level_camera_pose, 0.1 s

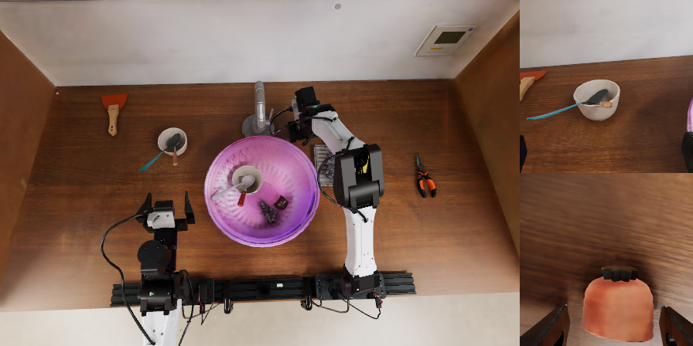R 152 895 494, -7 96 28, 97 0 24, 53. L -240 735 211, -9 12 99, 99 9 8, 94. Camera 915, 1 93 36, 100 -1 0
R538724374493596528597500524053 L440684303491512599599509508094

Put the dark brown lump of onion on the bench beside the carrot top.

R540706373496595530599500516054
